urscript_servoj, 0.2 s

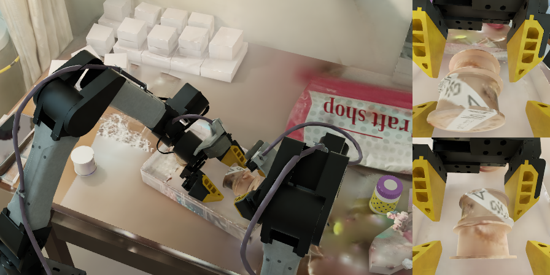R joints -4 98 45 -24 -52 -72, 303 -120 57, 20 78 -60, 97 -26 -1, 82. L joints -24 124 68 -13 70 62, 307 -73 49, -26 -91 -33, -97 24 9, 83. Camera -385 -273 1052, 60 22 -77, 34 -94 0
servoj([-0.0724, 1.7051, 0.7873, -0.4167, -0.9046, -1.2591]) # right
rq_move(31) # right
servoj([-0.4139, 2.1688, 1.1888, -0.2209, 1.2172, 1.0836]) # left
rq_move(29) # left

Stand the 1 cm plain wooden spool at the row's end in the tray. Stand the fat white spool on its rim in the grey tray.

rq_move(29) # right
servoj([-0.4143, 2.0682, 1.2448, -0.3105, 1.2196, 1.0797]) # left
rq_move(30) # left
